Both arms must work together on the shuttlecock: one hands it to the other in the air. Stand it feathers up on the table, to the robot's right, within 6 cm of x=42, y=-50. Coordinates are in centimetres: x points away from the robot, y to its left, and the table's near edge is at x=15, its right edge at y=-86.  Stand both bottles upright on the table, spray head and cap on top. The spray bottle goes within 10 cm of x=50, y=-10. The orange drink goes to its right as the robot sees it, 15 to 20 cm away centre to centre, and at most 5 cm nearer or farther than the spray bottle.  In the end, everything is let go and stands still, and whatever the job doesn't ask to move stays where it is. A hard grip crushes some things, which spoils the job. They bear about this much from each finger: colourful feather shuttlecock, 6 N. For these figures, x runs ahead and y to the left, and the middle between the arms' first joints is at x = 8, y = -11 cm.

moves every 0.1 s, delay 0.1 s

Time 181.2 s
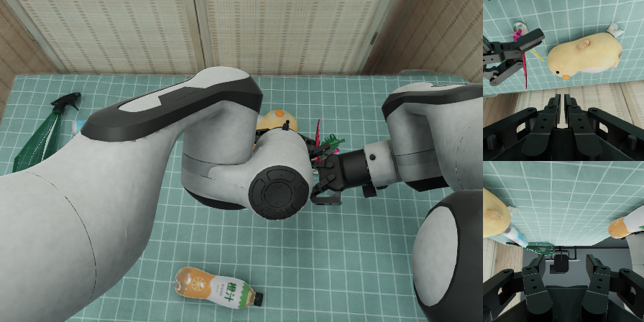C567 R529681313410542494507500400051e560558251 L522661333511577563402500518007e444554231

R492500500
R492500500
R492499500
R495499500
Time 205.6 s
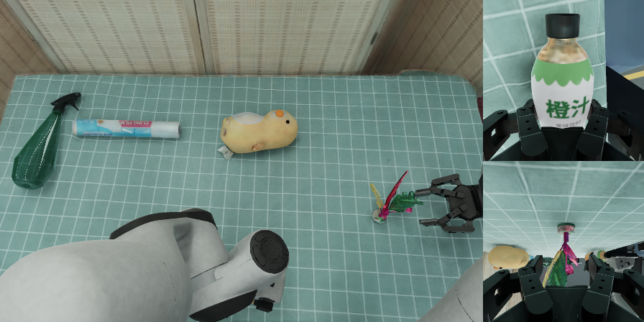C567 R607701303409542498503500400058e594585272 L488715257471595486478479405054e453557234

R506494499
R506494499
R505494499
R506494499
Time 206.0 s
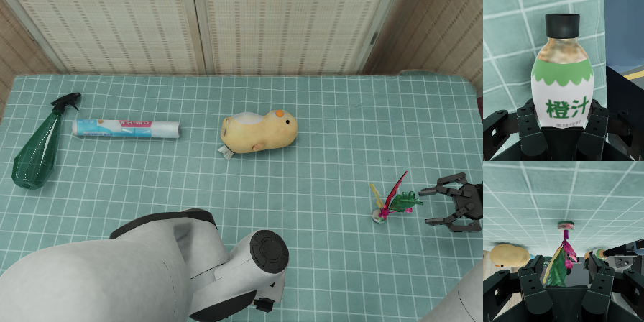C567 R610699303409542498503500400058e595585271 L488715257471595486478479405054e453557234

R505495499
R502497499
R500498499
hold
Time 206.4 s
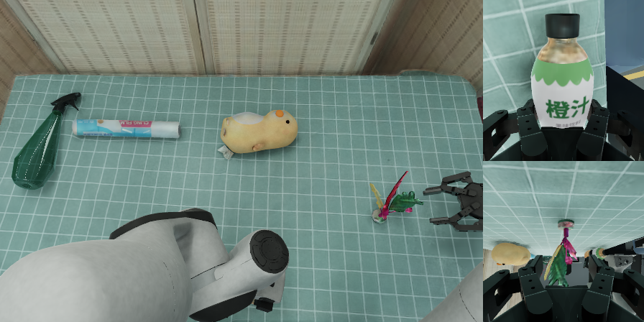C567 R611698303409542497503500400058e596585271 L488715257471595486478479405054e452556232

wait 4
L500486500
L500472500
L503457505501499495490
L506454508500498491490
L508460512499497486490
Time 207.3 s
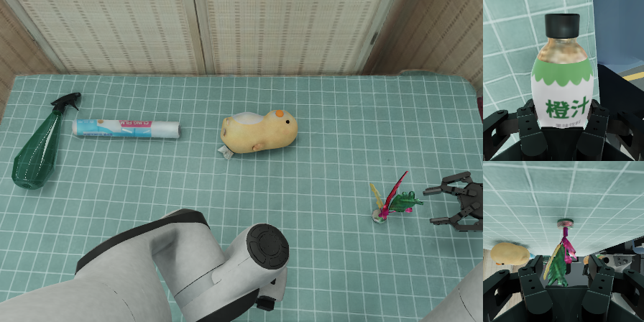C567 R611698303409542497503500400058e595585271 L490701258478596486478481404054e444552219

L511464516499497483490
L516472521499497480490
L517479521499497480490
L520489524499497481490
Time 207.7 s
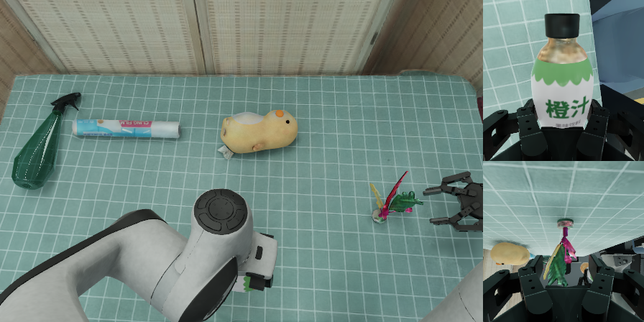C567 R611698303409542497503500400058e595585271 L494690265501599484478484404054e436551208

L522492527500497481490
L523494529500497481490
L523494529499497480490
L523494528499497480490
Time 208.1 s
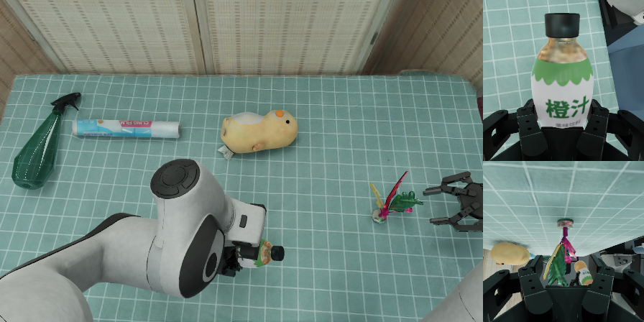C567 R611698303409542497503500400058e595585271 L502688276528595484480489403054e436551214

L524493529500497480490
L523494529500497481490
L523494529500497480490
L523495530500496480490
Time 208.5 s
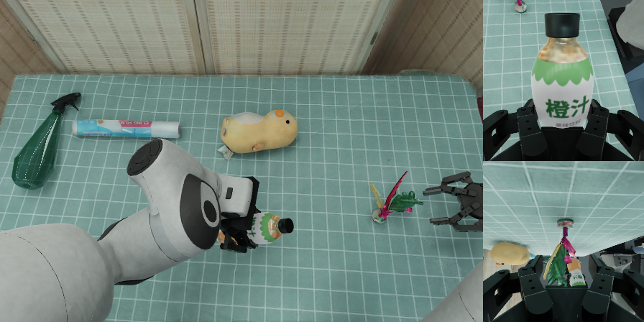C567 R611698303409542497503500400058e595585271 L510686288553583485482493402054e440552224

L522495530500496480490
L521496530500497480490
L521496530500497480490
L521497530500497480490
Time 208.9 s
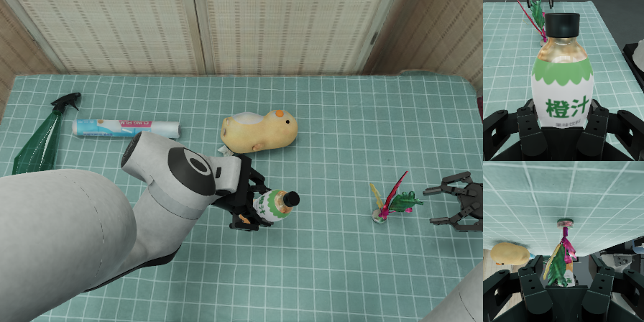C567 R611698303409542497503500400058e595585271 L519686301578562488487497401054e446557238

L521497529500497481490
L513497519500498489490
L510497516500498491490
L512494515500498489490
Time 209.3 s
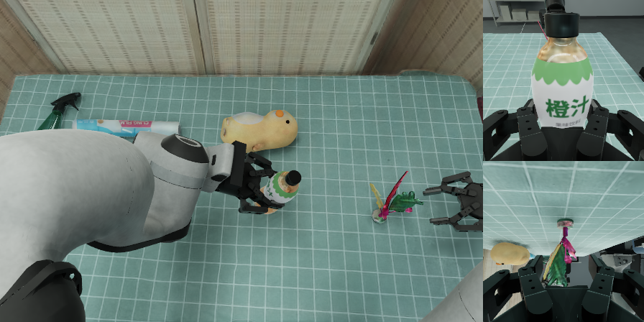C567 R611698303409542497503500400058e595585271 L525687309587547490490498401054e450562248

L513496518501498487490
L508500514501499492490
L508495510500499494490
L508492509500499494490
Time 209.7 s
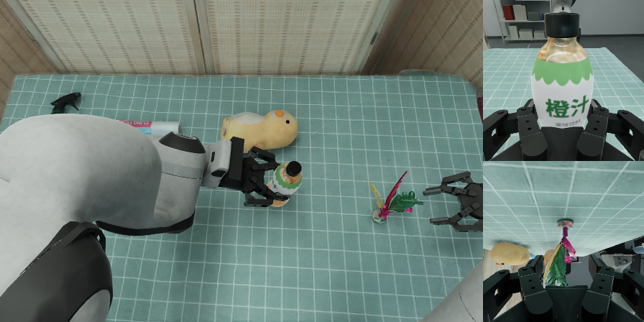C567 R611698303409542497503500400058e595585271 L528687314593536492492499400054e451566255

L506496509500499494490
L505498508501499495490
L506496508501499495490
L507494508500499495490
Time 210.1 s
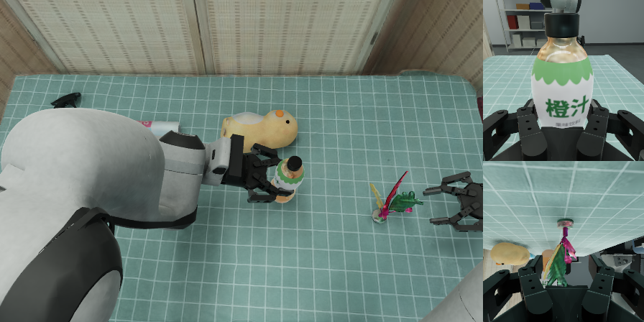C567 R611698303409542497503500400058e595585271 L530687317595529493493499400054e452568258

L505496508500499495490
L503496506501499497490
L502495503
L502494501
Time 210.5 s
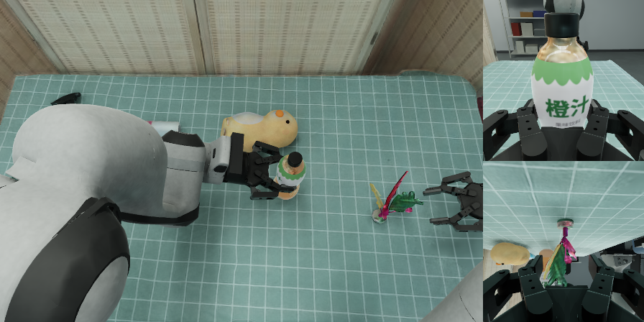C567 R611698303409542497503500400058e595585271 L532687318597525494494500400054e452570260

L502495502
L501495502
L501496501
L501498500
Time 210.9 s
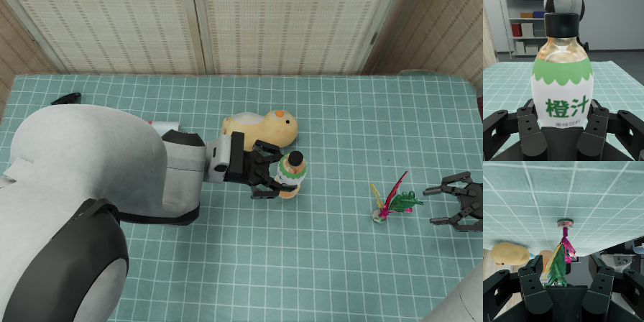C567 R611698303409542497503500400058e595585271 L532686319597525495495500400054e452570260

hold
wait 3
L499506500
L499512500
L499514501
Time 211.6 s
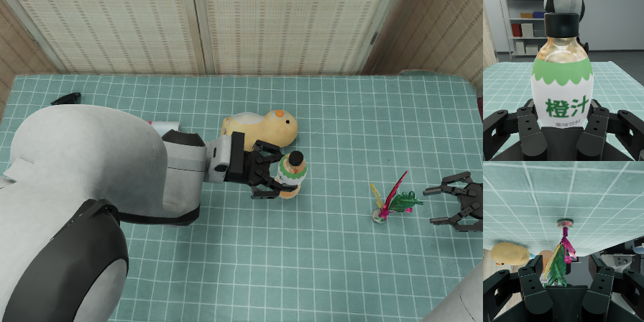C567 R611698303409542497503500400058e595585271 L532687319597525495495500400054e452570260

L500508502
L500504502
L500506501
L500509500
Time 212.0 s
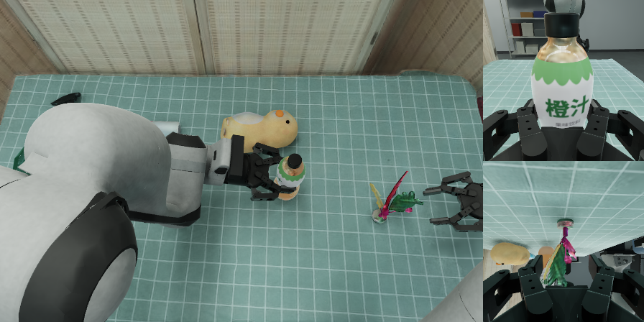C567 R611698303409542497503500400058e595585271 L532690319597525495495500400054e453572262

L500506501
L500504501
L500505501
L500506501
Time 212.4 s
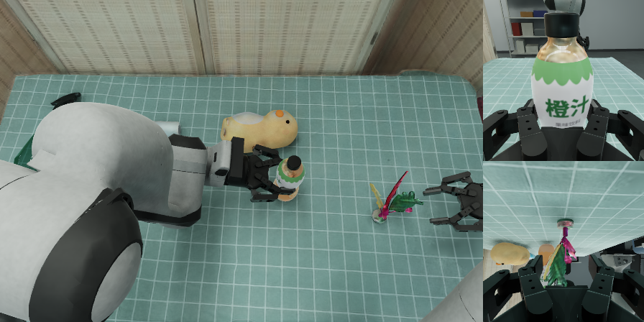C567 R611698303409542497503500400058e595585271 L532692319597525495495500400054e454573264

L500504501
hold
L500500500500501499531
L500500500500501499531
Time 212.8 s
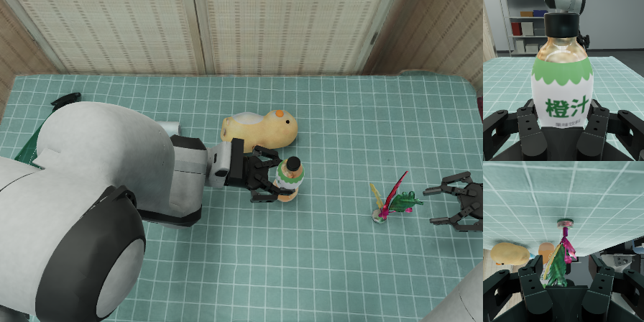C567 R611698303409542497503500400058e595585271 L532693319597525495495500400054e454574265

L500501500500500500531
L500502501500500500524
L500503499500500501514
L500502499500500501505
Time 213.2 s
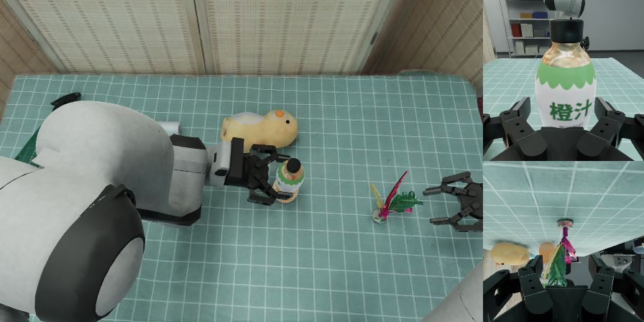C567 R611698303409542497503500400058e595585271 L532693319597524494494500400082e454574265

L500502500
hold
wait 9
L485500501
L471500502
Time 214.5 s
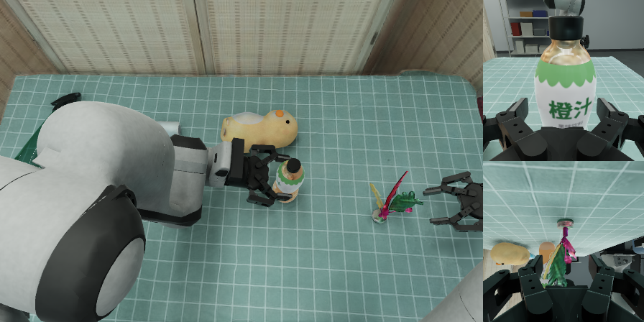C567 R611698303409542497503500400058e595585271 L531694319597525494494500400085e453574265

L461498502
L462496501499499499500
L469498501
L470498504496498503500
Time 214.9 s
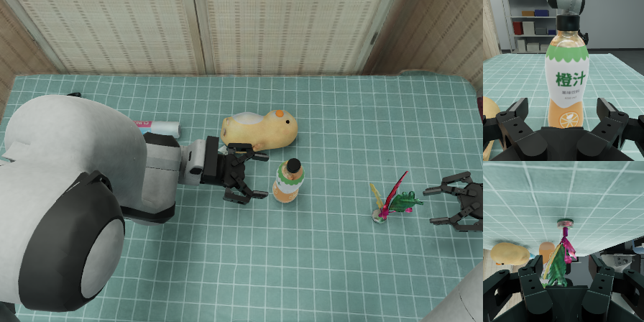C567 R611698303409542497503500400058e595585271 L515694321597525495496499400085e448573265

L468497508494496505500
L466496509494494506500
L466497508493494506500
L467499509492493507500
